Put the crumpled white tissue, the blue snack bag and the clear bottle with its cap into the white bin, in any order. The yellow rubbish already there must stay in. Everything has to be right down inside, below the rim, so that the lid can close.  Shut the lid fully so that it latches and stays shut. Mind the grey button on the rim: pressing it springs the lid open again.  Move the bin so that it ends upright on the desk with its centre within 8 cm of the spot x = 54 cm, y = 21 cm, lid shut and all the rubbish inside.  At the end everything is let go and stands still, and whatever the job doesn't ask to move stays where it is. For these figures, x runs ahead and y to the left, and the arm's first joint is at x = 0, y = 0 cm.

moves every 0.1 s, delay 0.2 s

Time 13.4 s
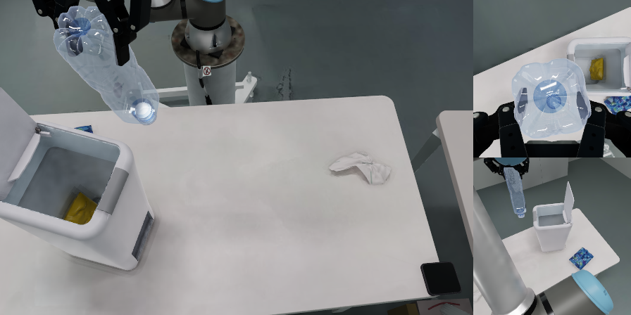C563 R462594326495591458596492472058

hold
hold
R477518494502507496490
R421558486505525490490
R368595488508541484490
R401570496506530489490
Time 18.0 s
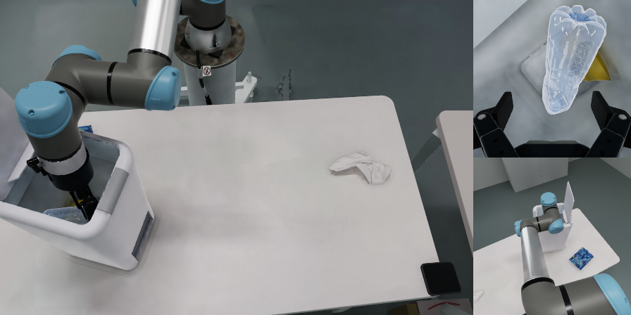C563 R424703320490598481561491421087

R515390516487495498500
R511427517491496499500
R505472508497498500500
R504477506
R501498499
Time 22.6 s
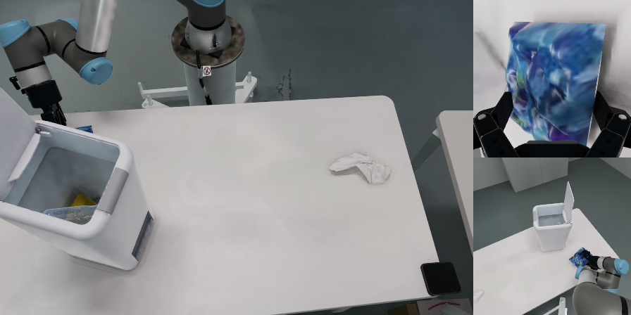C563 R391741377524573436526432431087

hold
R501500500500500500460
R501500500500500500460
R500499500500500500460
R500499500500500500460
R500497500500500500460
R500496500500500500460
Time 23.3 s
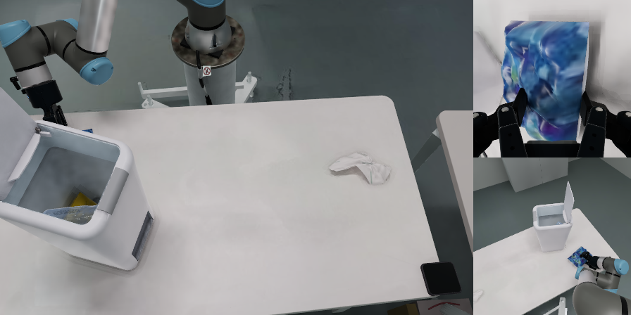C563 R391741377524573437526432431059

R500492500500500500460
R500490499
R499491499
R499495499
R499498499
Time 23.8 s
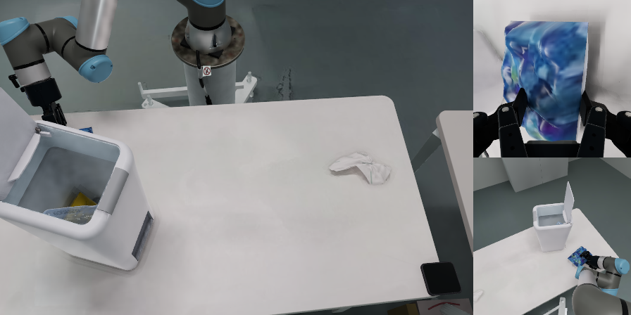C563 R391740377524574437526432431059

R500498499
R499498499
hold
hold
hold
hold
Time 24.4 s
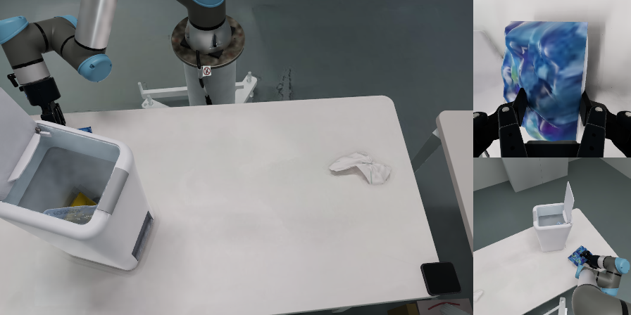C563 R391738377524573437526432431059

R502499499
R505498497503499502490
R510496494506497504490
R516493492510496506490
R520489490512495508490
R525484491514494511490
R528480494516493513490
R530474498517491516490
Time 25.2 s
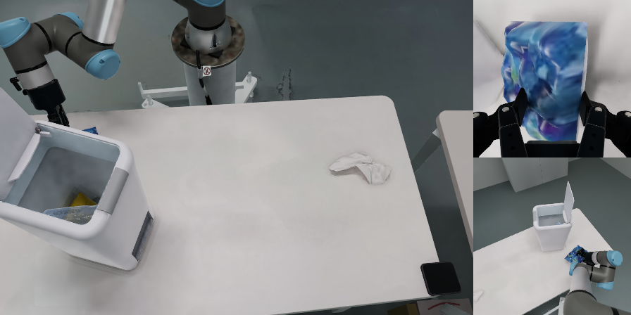C563 R397735374521583448535444425059

R531468502517490518490
R531462508517489521490
R529456513516488523490
R526449517515487525490
R522443520514486526490
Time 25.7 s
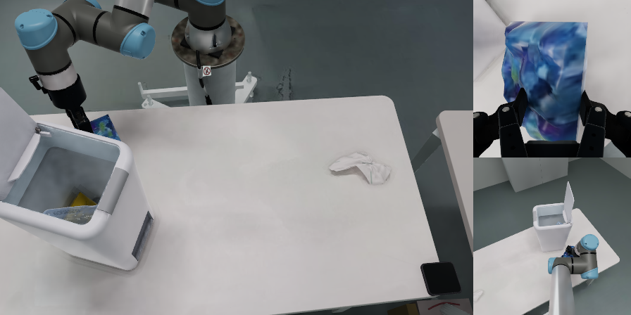C563 R411722375501597475558479421059

R518438523512486528490
R514435524510485528490
R510433523507485528490
R506433521505485527490
R503435518503485526490
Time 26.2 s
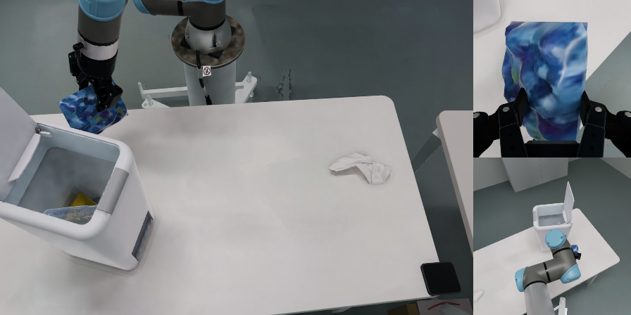C563 R420694385462592491574524437058

R502438515502486523490
R501444512501487521490
R501451510499489518490
R500460507499490515490
R500470505499493510490
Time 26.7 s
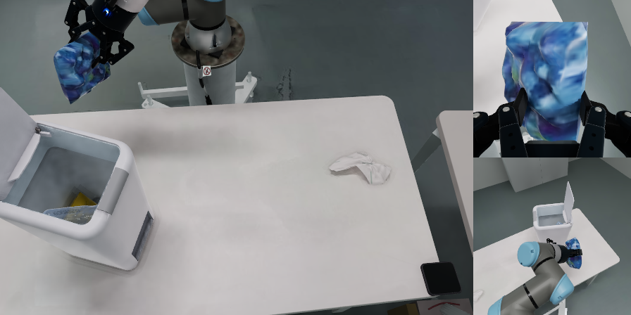C563 R421666393433572482571554455058

R500482502500496506490
R500492501500498503490
hold
hold
hold
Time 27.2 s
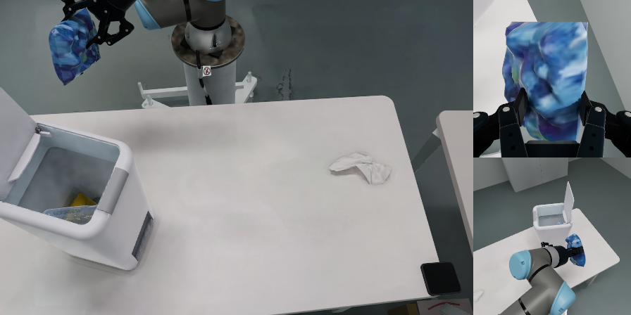C563 R421655395426563476567563460058

hold
R501500498
R502497494502498500490
R504493488505496499490
R505488482508494499490
R506485476511493499490
R507483471512491499490
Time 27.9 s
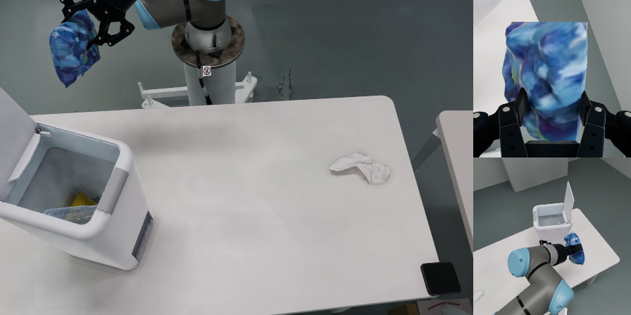C563 R422654392427564476568564465058

R507482465514489498490
R507482460515487498490
R507483455516485498490
R507484452516484498490
R506486449516483498490
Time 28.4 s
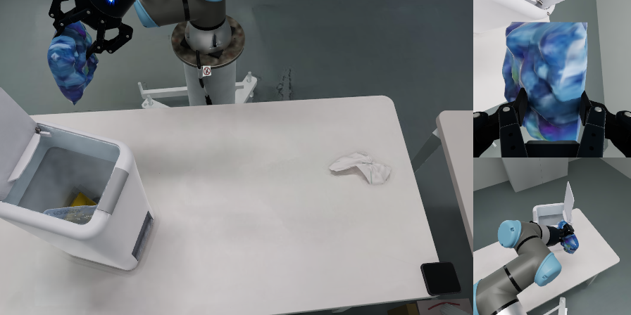C563 R426646376433571478574567492058

R504488447515483498490
R502492446515482497490
R501494446514482497490
R499497448513482498490
R498499450511483498490
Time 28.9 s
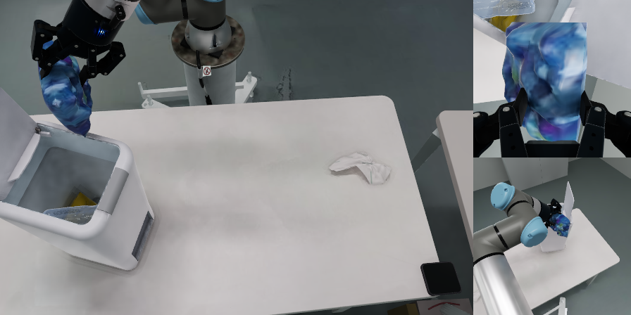C563 R428640352442579479573562529058

R496501454510484498490
R496502458509485498490
R496503465507487499490
R496503471506489499490
R496503479504492500490
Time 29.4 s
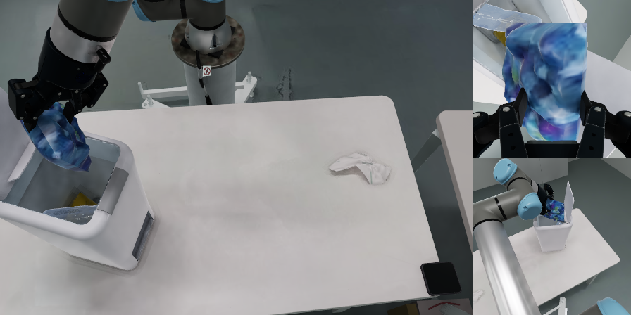C563 R427640332449584479565553555058

R497502487503495500490
R498501495
R499500498
hold
hold
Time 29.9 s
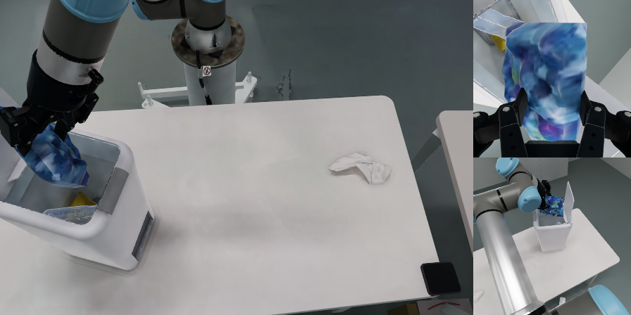C563 R426641323452585478557549566058

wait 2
R500538494504500495490
R500621487514499485490
R500611489513499486490
R500640499516499481490
R501615506512499483490
R499595507510500487490
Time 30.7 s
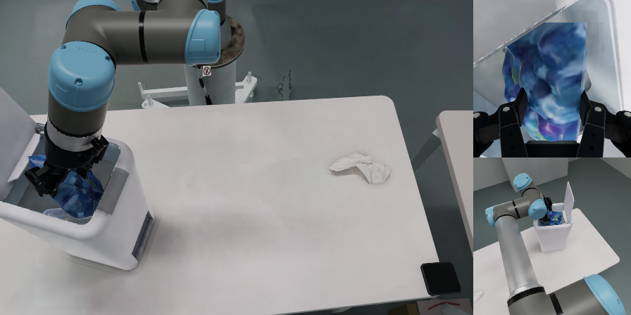C563 R426675320466593490563531571058

R500524502502500497490
hold
hold
hold
hold
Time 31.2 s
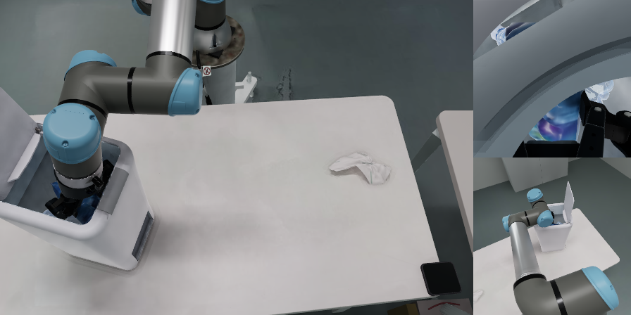C563 R426701322478598499566516574058

hold
R500499500500500500514
R500499500500500500513
R500498500500500500513
R500498500500500500509
R500498500
hold
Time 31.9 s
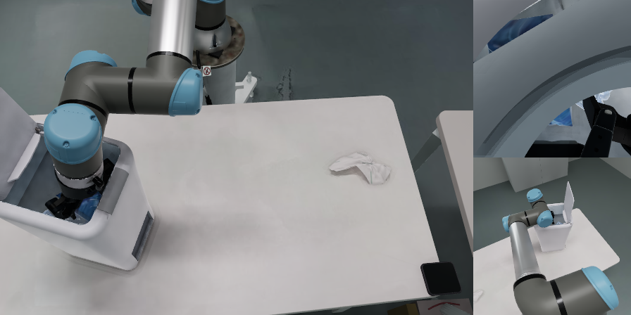C563 R426701322478598499566515574071

hold
hold
hold
hold
hold
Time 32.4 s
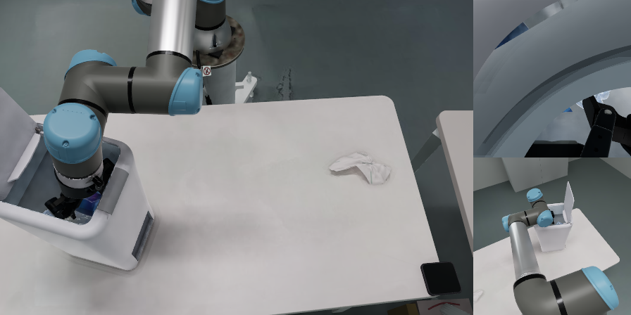C563 R426701322478598499566515574071

R511450494493500498500
R530357494479499495500
R528370496481499495500
R524384508482499496500
R510455506493500498500
R508465504495500499500
R500503500
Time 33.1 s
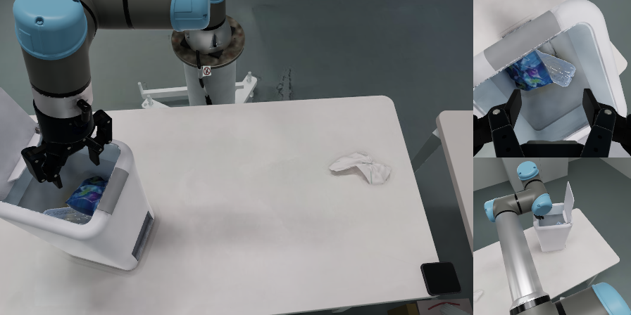C563 R435656321484596476566528570071

hold
R500502499
R500502499
R500502500
hold
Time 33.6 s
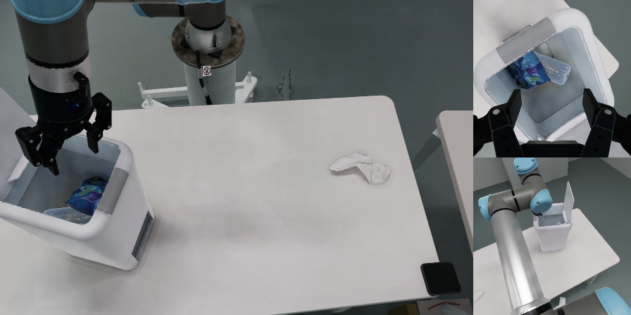C563 R436652322484595475566529569071

hold
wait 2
R508504497
R533516489500498498500
R570534480501496496500
R607553476503495494500
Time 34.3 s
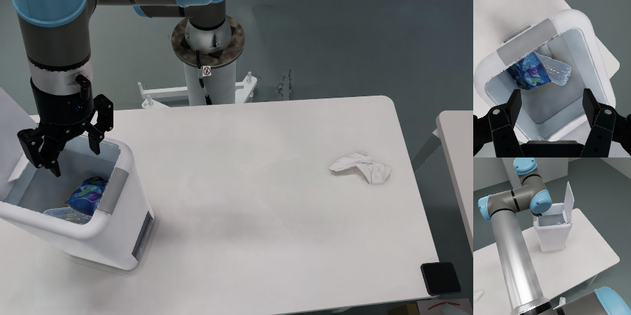C563 R438653321484595475566529569071

R638567481505494494500
R595546491504496496500
R608552501505496496500
R632564515506495495500
R616556515505495496500
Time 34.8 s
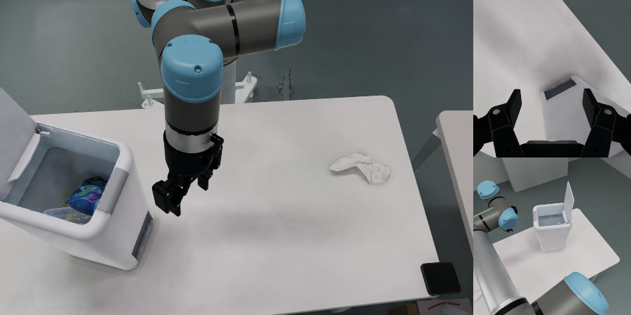C563 R484675313493597479563521575071

R613557530506495497500
R627566548507495498500
R611557544506496498500
R596553553506496499500
R597557567507496500500
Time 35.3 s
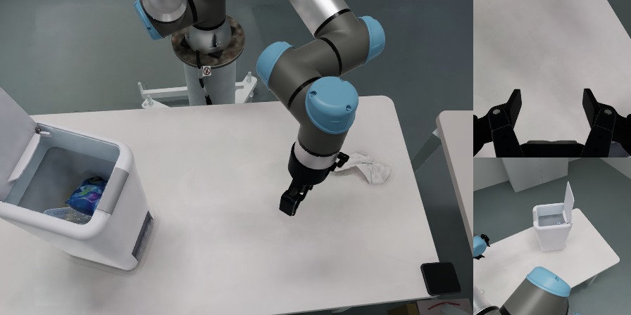C563 R542703327500599488558510581071

R584549559506496500500
R565541557505497501500
R558539559504497501500
R565545571505496502500
R537528544503498501500
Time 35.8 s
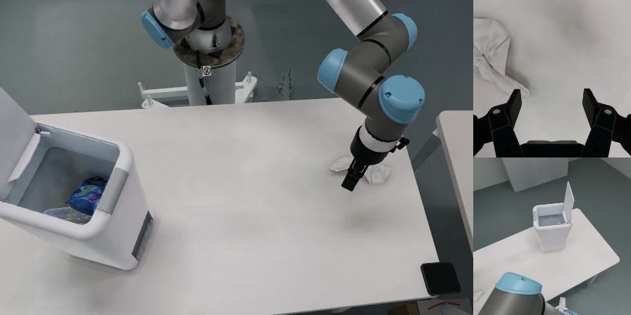C563 R578724352501600496553502585071

R515513519
R503504505
hold
hold
hold
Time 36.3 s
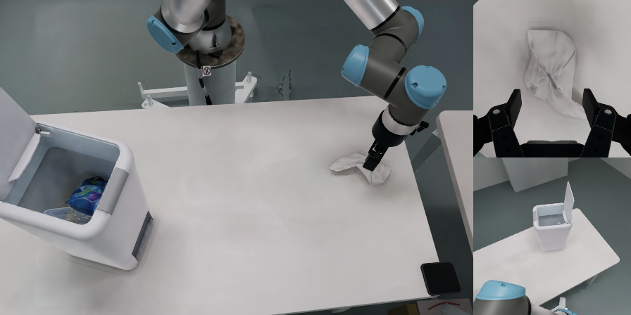C563 R592734367500600500551500586071

hold
R500500500500500500517
R500500500500500500517
R500500500500500500516
hold
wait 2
